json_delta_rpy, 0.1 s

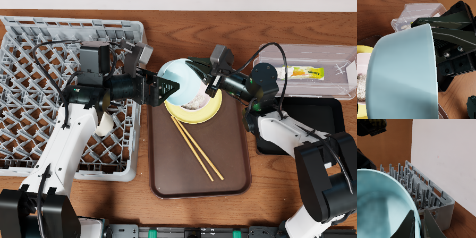R 421 13 239, 45 89 2, 89 -45 7, 7. L 368 78 235, 32 -84 -44, -56 -55 62, 90. Camera 44 39 902, 32 1 -95, 1 -100 0

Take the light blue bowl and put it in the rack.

{"right": {"grip": 0.00}, "left": {"rotation": {"roll": 0.0, "pitch": -0.2, "yaw": -0.2}, "grip": 0.96}}
